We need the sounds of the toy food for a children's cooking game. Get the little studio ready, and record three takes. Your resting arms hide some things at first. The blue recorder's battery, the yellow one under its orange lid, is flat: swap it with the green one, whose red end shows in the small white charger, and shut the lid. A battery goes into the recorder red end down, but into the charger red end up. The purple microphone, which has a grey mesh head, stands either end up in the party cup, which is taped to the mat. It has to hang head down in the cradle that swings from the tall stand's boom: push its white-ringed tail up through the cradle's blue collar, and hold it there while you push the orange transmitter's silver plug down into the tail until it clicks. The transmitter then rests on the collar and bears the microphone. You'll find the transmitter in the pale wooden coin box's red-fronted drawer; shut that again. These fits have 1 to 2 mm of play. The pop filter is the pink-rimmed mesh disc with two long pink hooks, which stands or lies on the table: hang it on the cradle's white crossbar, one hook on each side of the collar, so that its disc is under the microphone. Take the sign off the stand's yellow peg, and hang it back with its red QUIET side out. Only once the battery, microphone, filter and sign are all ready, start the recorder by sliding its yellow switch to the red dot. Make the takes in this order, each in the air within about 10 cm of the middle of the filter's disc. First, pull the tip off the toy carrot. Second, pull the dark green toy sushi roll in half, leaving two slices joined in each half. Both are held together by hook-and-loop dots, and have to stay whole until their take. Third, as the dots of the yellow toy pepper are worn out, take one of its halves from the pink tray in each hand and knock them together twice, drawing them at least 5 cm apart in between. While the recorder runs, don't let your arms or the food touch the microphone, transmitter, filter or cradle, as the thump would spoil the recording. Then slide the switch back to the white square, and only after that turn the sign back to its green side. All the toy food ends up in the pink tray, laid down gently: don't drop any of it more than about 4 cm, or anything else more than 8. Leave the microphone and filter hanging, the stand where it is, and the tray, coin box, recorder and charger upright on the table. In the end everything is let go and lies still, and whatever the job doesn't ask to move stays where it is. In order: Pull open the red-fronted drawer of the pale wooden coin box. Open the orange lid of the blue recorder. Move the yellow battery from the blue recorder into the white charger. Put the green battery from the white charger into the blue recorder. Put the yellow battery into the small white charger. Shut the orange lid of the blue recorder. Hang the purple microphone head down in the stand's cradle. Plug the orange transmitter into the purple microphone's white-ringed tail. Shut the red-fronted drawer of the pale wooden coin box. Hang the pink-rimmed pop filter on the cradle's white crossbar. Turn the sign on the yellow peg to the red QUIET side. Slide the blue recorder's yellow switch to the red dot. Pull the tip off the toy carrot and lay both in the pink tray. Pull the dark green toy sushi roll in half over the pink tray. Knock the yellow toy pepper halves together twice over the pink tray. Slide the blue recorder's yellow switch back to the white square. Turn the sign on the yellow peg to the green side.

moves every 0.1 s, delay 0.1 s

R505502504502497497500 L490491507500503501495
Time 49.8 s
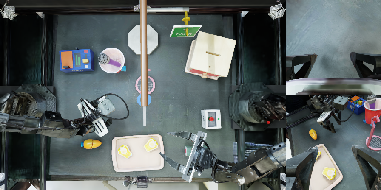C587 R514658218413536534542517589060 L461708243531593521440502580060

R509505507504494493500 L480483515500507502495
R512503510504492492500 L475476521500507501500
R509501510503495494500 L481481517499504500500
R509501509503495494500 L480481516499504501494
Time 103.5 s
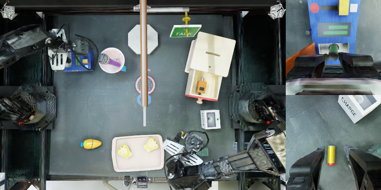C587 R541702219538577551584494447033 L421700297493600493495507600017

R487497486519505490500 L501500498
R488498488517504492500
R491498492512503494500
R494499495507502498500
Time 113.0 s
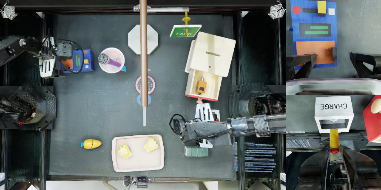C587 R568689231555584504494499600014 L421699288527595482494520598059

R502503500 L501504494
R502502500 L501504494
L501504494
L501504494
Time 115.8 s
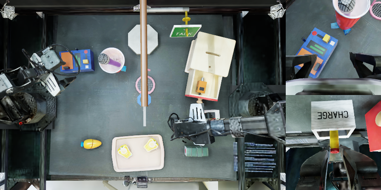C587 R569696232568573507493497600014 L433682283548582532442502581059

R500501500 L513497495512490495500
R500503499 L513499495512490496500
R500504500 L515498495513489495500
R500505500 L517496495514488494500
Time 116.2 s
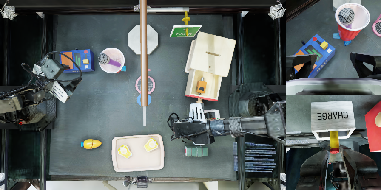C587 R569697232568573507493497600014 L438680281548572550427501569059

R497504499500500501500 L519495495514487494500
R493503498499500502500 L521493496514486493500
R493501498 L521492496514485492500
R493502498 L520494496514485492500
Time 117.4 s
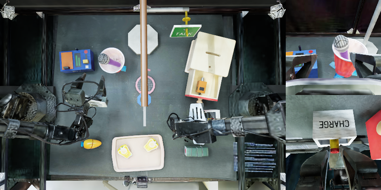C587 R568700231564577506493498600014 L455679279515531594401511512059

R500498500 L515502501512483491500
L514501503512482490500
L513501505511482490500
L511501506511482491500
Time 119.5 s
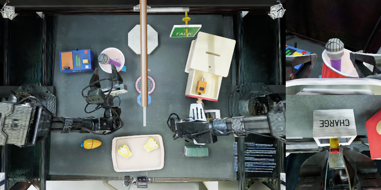C587 R568700231563577506493498600014 L462684288485510598406528483059

L499497500
L500497500
L500498500
hold
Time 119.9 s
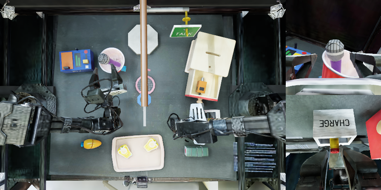C587 R568700231563577506493498600014 L462683288485510598406529483059

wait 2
R500500500500500501490 L498500506
L496500513
R502503500500500502490 L496501518
R504507501499501503490 L496502520
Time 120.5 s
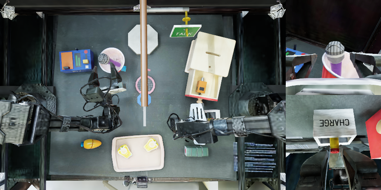C587 R568699231563578506493498600014 L461683290486509599406529484059

R503510501499500504490 L498503519
R501511500499500505490 L499504519
R500508500499500503490 L500503512
R500504500 L500502506
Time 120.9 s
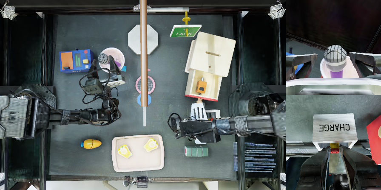C587 R569702231559581505493499600014 L460683297485510598406529483059

hold
hold
hold
hold
R500501500500500500514 L500501500500500500460
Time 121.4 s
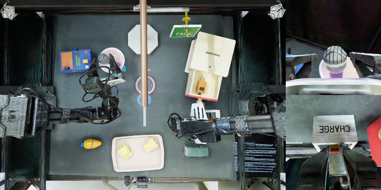C587 R569703231558581505493499600014 L460684298485510598406529483059

R501500500500500500514 L500501500500500500460
R500500500500500500511 L500501500500500500460
L498502500499499501464
L498502500499499501464
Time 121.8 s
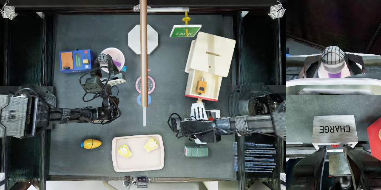C587 R569703231558581505493499600027 L461683298487509599406530484037

L498502500500500501464
L498502500
R498485500499498502500 L499496500
R496471499498496503500 L500490499
R493465499498496504500 L500487499500499500490
R493468500497490506500 L500476500500499498490
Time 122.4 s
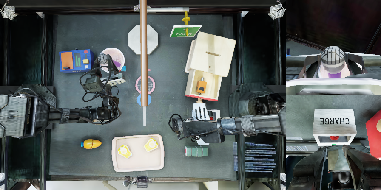C587 R569697231557582505491501600027 L461683298486510599405528484037

R495470500495484507500 L502467500
R495472500494481509500 L504458500501501497490
R496474501494480509500 L504454500501502496490
R498481506494480508505 L504452500502502496490
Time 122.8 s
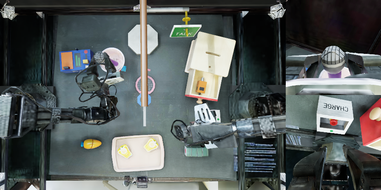C587 R568687232549587508473506596027 L459674298484511598405527482037

R499486510494480507505 L504452500502502496490
R498490515494481507500 L503452497502502496490
R496493518494481507500 L502452495502502496490
R495496522494482508500 L499454492503502497490
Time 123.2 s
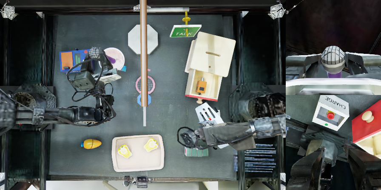C587 R569682236538592512448511585031 L458660298484512598406527481037

R495499524494482507500 L498456489503502498490
R493501525494482508500 L501468491502503498490
R493502526494482507500 L504480495502503498490
R493503527494482507505 L506488497502502498490
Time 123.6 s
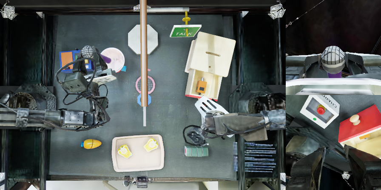C587 R567681244526596511428512568031 L456650295483511598405526481037

R493503527494482507505 L507490498503502497490
R493503527493483508500 L507491498502502497490
R493503527493483508500 L507491498502503497490
R493504526493483507500 L506493498502502498490
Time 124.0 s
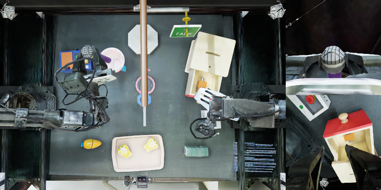C587 R565682254514599507413509548036 L456649295484511598405527482037

R493505525493483507500 L504495498
R494512522493484506500 L502498499
R496518520493485505500 L501500500
R497526513495491503500
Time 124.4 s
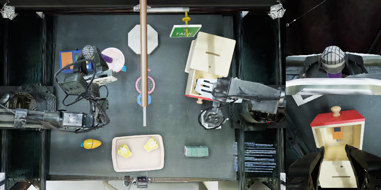C587 R564684263504600501403504525036 L458648295486510598406529483037

R498529507497497500500
R499528503
R500521501
R500518501
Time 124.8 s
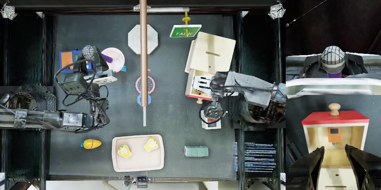C587 R563691266501600499402502520036 L458648295486509599406529483037

R500517500
R499515500
R500513500499501499500
R500512500
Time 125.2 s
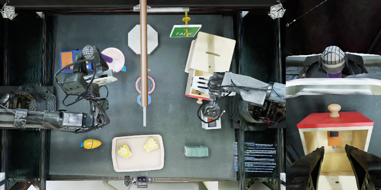C587 R563696266501600499402502520036 L458647295486509599406529483037

R500511500
R500510500500500499500
R501511499
R501510499
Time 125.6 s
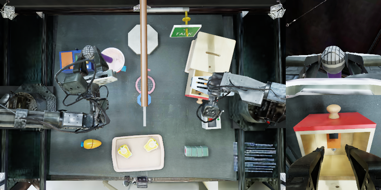C587 R563698266500600499402501520036 L458648295486509599406528483037

R501508499
R500506500
R501505500
R501504500
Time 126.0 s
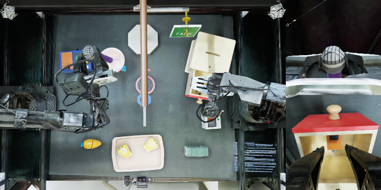C587 R563699266500600499402500520036 L458648295486509599406528483037

R501504499
R501504499
R500503500
R500502500
hold
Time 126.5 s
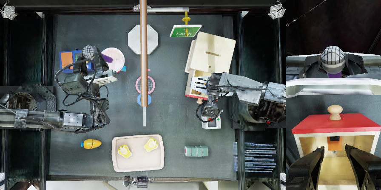C587 R563700266502600499402502520036 L458648295486509599406528483037

hold
hold
R501505500500500500506
R504511500499500499506
R505515499
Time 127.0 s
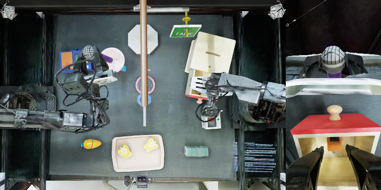C587 R563701266502600499402502520039 L458648295486509599406528483037

R504516499
R503511500
R502509500
R503509499
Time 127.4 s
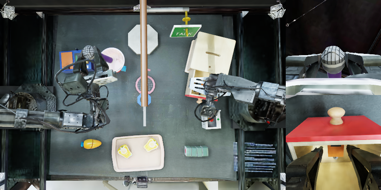C587 R564705266503600498402503520041 L458648295486509599406528483037

R503509500
R502508500
R501507500500500501500
R501507500
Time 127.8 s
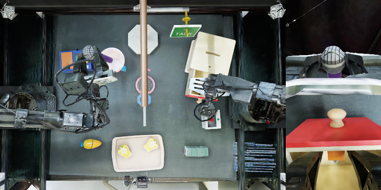C587 R564708266502600498402503520041 L458648295486509599406528483037

R500506500
R500506500
R500504500
R501502500
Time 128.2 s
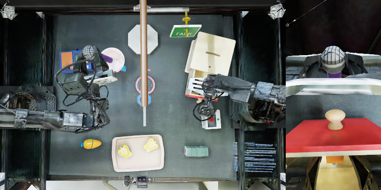C587 R563710266502600499402502520041 L458648295486509599406528483037

hold
hold
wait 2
R501501500500500501460
R502501500500500501460
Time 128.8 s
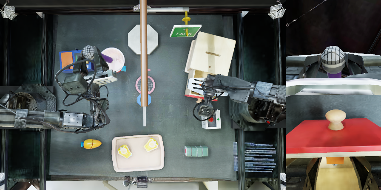C587 R563710266502600498402502520036 L458648295486509599406528483037

R501500500500500501469
R502500500500500500469
R501500501500500500469
R500500500
